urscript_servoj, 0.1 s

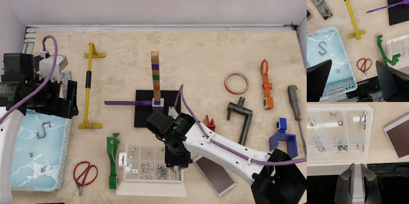R joints 52 102 75 -64 0 53, 165 -55 84, -1 -1 -100, -3 -100 1, 12. L joints 2 84 86 -66 14 13, 312 282 224, 43 -23 -87, -28 -95 12, 89. Camera -7 1 983, 40 2 -92, 0 -100 -2
servoj([0.9052, 1.7772, 1.3174, -1.1141, 0.0077, 0.9270]) # right
rq_move(220) # right
servoj([0.0388, 1.4656, 1.5048, -1.1555, 0.2511, 0.2320]) # left
rq_move(0) # left

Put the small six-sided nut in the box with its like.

servoj([0.9081, 1.7614, 1.3367, -1.1424, 0.0055, 0.9291]) # right
rq_move(222) # right
